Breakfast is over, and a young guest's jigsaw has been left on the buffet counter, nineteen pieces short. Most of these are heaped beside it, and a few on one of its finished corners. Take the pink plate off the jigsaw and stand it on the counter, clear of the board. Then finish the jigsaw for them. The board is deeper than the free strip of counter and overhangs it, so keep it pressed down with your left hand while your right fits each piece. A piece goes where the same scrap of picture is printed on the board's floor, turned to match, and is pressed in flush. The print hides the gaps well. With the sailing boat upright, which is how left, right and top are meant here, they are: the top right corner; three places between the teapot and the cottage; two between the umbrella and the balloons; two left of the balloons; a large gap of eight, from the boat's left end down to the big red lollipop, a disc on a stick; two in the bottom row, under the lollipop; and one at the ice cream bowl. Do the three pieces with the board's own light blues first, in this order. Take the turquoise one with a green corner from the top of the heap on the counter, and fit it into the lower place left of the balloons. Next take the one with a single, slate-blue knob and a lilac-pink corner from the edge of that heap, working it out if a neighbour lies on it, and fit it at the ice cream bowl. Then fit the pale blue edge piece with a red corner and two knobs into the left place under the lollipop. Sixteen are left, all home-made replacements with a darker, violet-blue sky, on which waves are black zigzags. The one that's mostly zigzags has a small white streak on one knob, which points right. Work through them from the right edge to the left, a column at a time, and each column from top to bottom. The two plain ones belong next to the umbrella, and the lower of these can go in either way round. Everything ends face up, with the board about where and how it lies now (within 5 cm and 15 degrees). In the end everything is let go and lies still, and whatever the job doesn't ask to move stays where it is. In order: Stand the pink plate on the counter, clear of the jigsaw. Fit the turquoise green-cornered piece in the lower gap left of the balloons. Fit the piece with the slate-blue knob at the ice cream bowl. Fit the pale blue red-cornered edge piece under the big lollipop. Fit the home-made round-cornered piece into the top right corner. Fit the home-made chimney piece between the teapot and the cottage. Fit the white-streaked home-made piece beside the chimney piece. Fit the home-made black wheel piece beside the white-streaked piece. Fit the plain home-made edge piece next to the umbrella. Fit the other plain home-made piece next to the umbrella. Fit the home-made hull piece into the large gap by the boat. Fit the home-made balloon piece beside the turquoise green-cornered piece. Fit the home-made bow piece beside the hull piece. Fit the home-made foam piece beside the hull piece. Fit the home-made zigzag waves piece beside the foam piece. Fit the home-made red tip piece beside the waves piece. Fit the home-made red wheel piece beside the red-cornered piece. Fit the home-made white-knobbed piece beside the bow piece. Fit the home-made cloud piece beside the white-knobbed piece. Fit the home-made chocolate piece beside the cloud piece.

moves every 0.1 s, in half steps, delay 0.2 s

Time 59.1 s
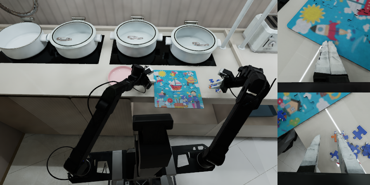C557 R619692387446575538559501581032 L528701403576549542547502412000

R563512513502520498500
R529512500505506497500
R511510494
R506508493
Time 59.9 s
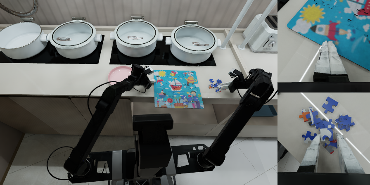C557 R635698392454574548573501568032 L528701403576549542547502412000

R504492499
R504492499
R504492499
R502496498
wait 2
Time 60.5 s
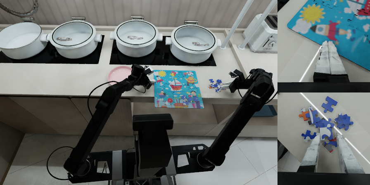C557 R636697392454574549573500568032 L528701403576549542547502412000

hold
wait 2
R500506498
R498512498
R499516496
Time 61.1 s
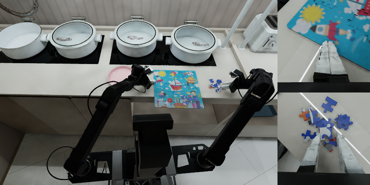C557 R636697391455574549573500568032 L528701403576549542547502412000

R499516494
R499510496
R498508498
R500510500
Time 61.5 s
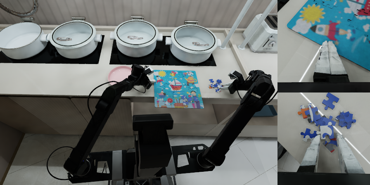C557 R636700391455574549573500568032 L528701403576549542547502412000

R498508500
R498504500
hold
hold
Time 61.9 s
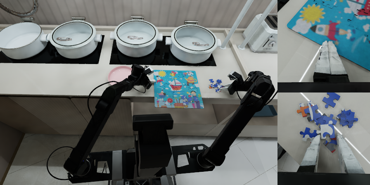C557 R636701391455574549573500568032 L528701403576549542547502412000

hold
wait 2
R500500500500500500487
R500500500500500500487
R500500500500500500492
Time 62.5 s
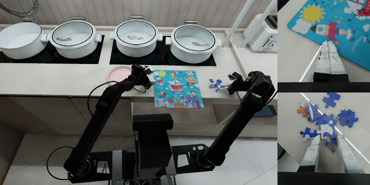C557 R636701391455574549573500568030 L528701403576549542547502412000

R500500500500500500494
R500500500500500500495
R500500500500500500495
R500492502500500500504
R500484502502500498500
R502474502
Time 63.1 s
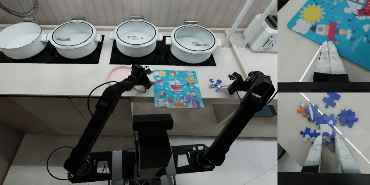C557 R636701390454574549573500568025 L528701403576549542547502412000

R500468500500500502500
R500478500
R502492502
hold
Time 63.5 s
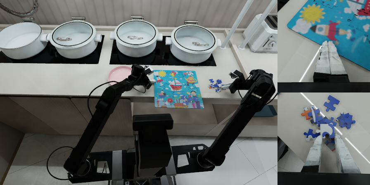C557 R636696390454574549573500568025 L528701403576549542547502412000

hold
R502504500
hold
hold
hold
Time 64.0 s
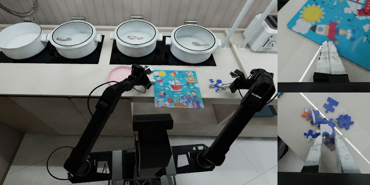C557 R636696391454574549573500568025 L528701403576549542547502412000

hold
R486498509500510500500
R471496518500518500500
R430488540500534498500
R401482563500546498500
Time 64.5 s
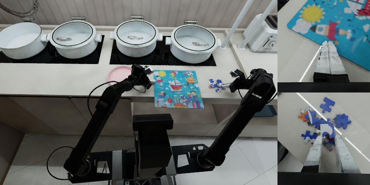C557 R636696392457574552577500564025 L528701403576549542547502412000

R374482571503544497500
R377490570502542498500
R377500568502544498500
R379506568500546498500
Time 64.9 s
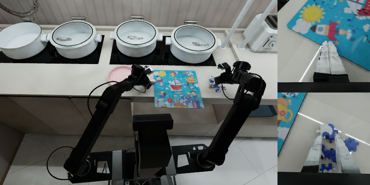C557 R620694405478574563595501533025 L528701403576549542547502412000

R395510553500540498500
R418516540502536500500
R453522519500520500500
R472520506
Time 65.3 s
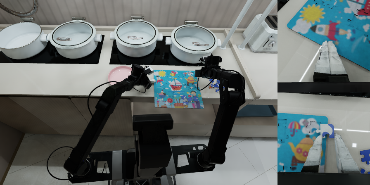C557 R600695416500574567600501499025 L528701403576549542547502412000

R490514500
R492514498
R495512497
R495508497
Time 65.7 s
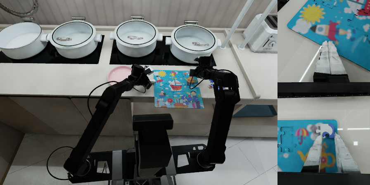C557 R595698418504574567600500494025 L528701403576549542547502412000

R495504497
R496502499
R494502499
hold
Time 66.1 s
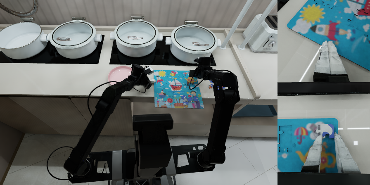C557 R595699418504574567600500493025 L528701403576549542547502412000

hold
hold
hold
R500504500 L500506500
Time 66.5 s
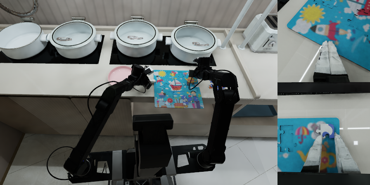C557 R595699418504574567600500493025 L528701403576549542547502412000

R498510500 L498512500
R498512500 L498510500
R498514500 L500510500
R500508500500500500514 L498510500
R500504500500500500508 L498510500
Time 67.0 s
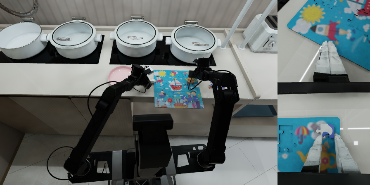C557 R594700418504574567600500493025 L528701403576549542547502412000

L500510500
L498510500
L500510500
L498510500
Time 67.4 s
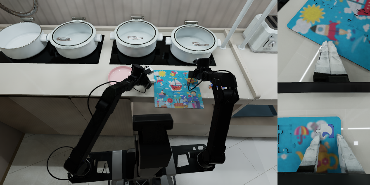C557 R594701418504574567600500493033 L528701403576549542547502412000

L498510500
R500496500 L500508500
R500490500502500500500 L498506500
R500484500 L498504500
R500482502504500499500 L498502500
R500484502
R500486502
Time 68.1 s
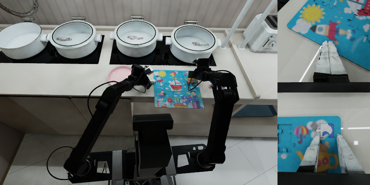C557 R594701418504574567600500493033 L528701403576549542547502412000

R500492500
R500494500
R500494500
R500494500
R500494500
hold
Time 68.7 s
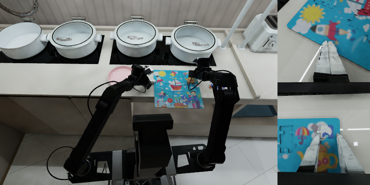C557 R594699418504573568600500493033 L528701403576549542547502412000

hold
hold
hold
R499504506498500502467 L498506500
R499506512498500502467 L500508500
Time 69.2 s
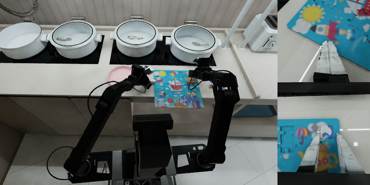C557 R594699418505573568600500493033 L528701403576549542547502412000

R498508518498500500482 L498510500
R500516510 L498510500
R499520504 L500510500
R498516502 L500506500
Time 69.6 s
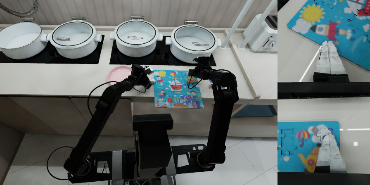C557 R594699420504574568600500493000 L528701403576549542547502412000

R498516502 L498502500
R498514500
R500512498
R500510498
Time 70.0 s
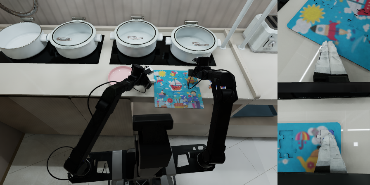C557 R594700421504573568600500493000 L528701403576549542547502412000

R500508498
R500508500
R500508500
R500506500
R500504500
R500504500
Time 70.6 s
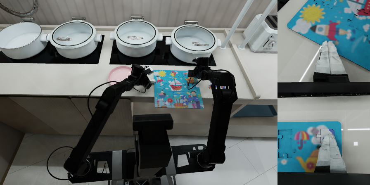C557 R594701421504574568600500493000 L528701403576549542547502412000

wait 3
R500494500
R500484500502500500500
R498478498
R500472498498500500500
R499470494500492500533
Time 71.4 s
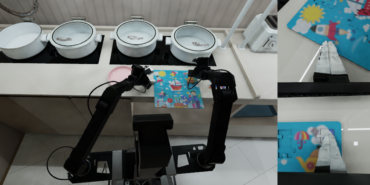C557 R594701420504574567600500493000 L528701403576549542547502412000

R499470494504482501533
R491468474504462501523
R488468459502448500505
R483466447502444500500
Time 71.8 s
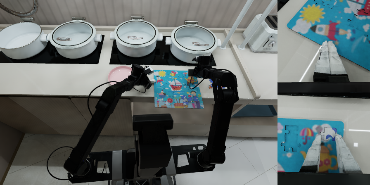C557 R592698419496575566600501505030 L528701403576549542547502412000

R478468442502442500500
R473474437502442500500
R473476435502444500500
R472478433502444500500
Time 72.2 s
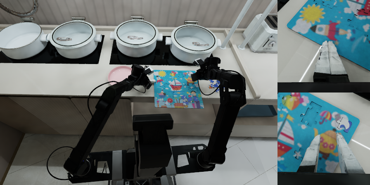C557 R587694408469575559588500547033 L528701403576549542547502412000

R470480432502444500500
R469484434500442500500
R471484436502442500500
R471488443502442502500
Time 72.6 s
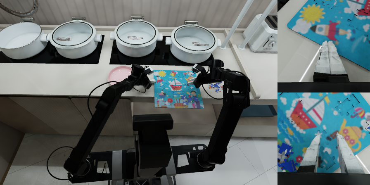C557 R579692394447575539560500580033 L528701403576549542547501412000

R469496442498442502500
R474500449498442500500
R477500454500442500500
R482502468500450500500
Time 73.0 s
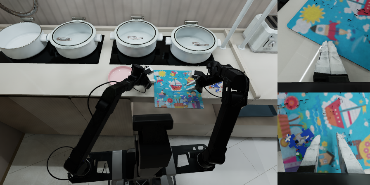C557 R574691381435575513520500598033 L528701403576549542547501412000

R489504477500456500500
R493504486500466500500
R495504493500476500500
R502508498502488500500
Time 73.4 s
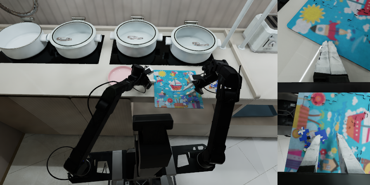C557 R571693373434574490485501599033 L528701403576549542547501412000

R510512500
R513512499
R511510498
R506504499
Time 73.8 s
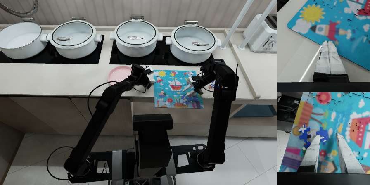C557 R571695373435574484477500597033 L528701403576549542547501412000

hold
hold
R504498501
hold
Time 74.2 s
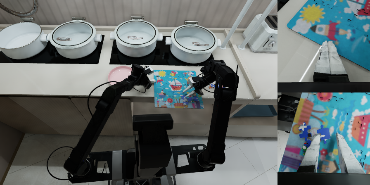C557 R572696373435574484477501597033 L528701403576549541547501412000

hold
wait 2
R501508496
R501514494
R504514493
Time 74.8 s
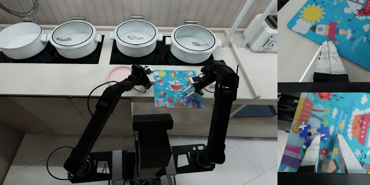C557 R572696373435574485477500597033 L528701403576549542547501412000

R504512493500498500500
R503512495
R501506496
R500506498
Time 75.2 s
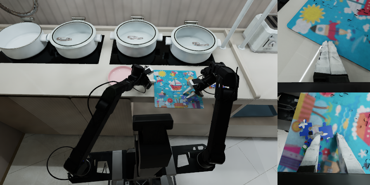C557 R573699371435574484476500597033 L528701403576549541547501412000

R500508500
R500506500
hold
hold
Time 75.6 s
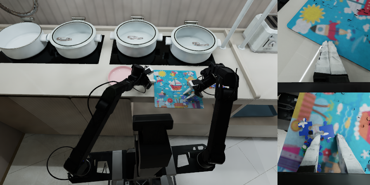C557 R573701371435574484476500597033 L528701403576549541547501412000

hold
R500502500
R500504500
R500504500500500500486
R500502500500500500486
R500502500500500500492
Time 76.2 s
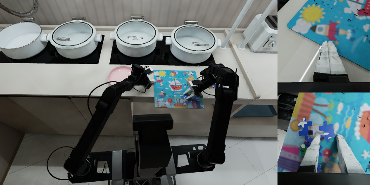C557 R573701371435574484476500597030 L528701403576549541547501412000

R500500500500500500493
R500502500500500500493
R500500498
R500492500502500498490
R502484500504500499490
R500472500502500500504
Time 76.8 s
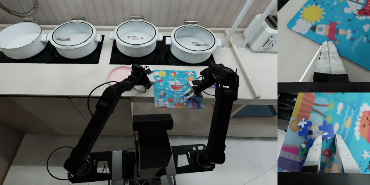C557 R573701371435574484476499597026 L528701403576549541547501412000

R500464500498500500500
R499476504500500500490
R499490506
R500498502500500500504
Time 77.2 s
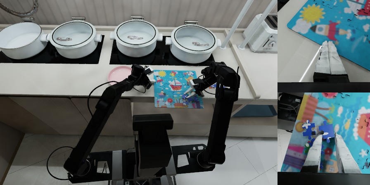C557 R573697370435574484476500597026 L528701403576549541547501412000

hold
R498498502500500500490
hold
R498500502500500500504
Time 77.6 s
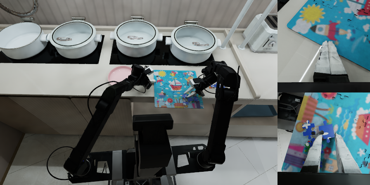C557 R573696371435575484476500597026 L528701403576549541547501412000

hold
R500500500500500500490
hold
R500500500500500500504
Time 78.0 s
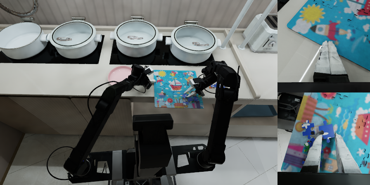C557 R573696371435575484476500597026 L528701403576549541547501412000

R502498502500510500500
R505498503500522500490
R513494505500540500490
R523490507502556500504
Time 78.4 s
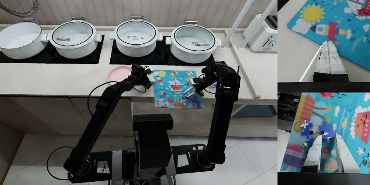C557 R573697372435575487480500598026 L528701403576549541547501412000

R527490508504560501500
R529490506502560500490
R531492507502560500490
R533492509502562498504
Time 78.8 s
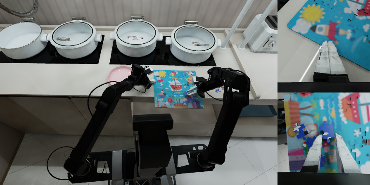C557 R577696375435575512519501598026 L528701403576549541547501412000

R535494510502560498500
R533494509502560498490
R532498511502560498490
R528496510504558499504
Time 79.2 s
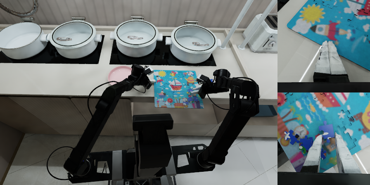C557 R584694378446575540560501580026 L528701403576549541547501412000

R525498509502558500500
R521500509502558500490
R518502510502558498490
R517504508500556498504
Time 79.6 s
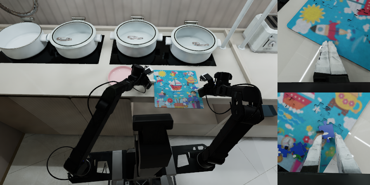C557 R591694382470574559590501545026 L528701403576549541547501412000

R511504506500556500500
R509506506502558500490
R501508504502548498490
R496510501500540498504
